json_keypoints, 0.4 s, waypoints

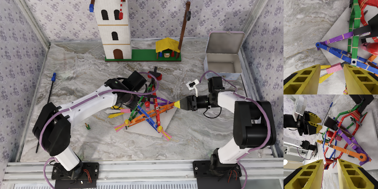R 265 -148 109, 8 95 -29, 49 -29 -82, 23. L 291 72 113, 39 -3 -92, -46 -87 -17, 39. Camera -152 2 953, 49 1 -87, -1 -100 -2
{"right": {"points": [255.3, -262.3, 144.4, 254.5, -141.6, 127.0, 275.4, -154.2, 91.8]}, "left": {"points": [244.0, 75.2, 223.4, 277.4, 46.2, 108.1, 304.4, 97.6, 118.0]}}

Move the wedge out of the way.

{"right": {"points": [255.3, -262.2, 144.6, 254.4, -141.6, 127.3, 275.4, -154.1, 92.1]}, "left": {"points": [230.2, 203.5, 216.5, 221.9, 196.3, 93.3, 269.1, 231.6, 102.5]}}
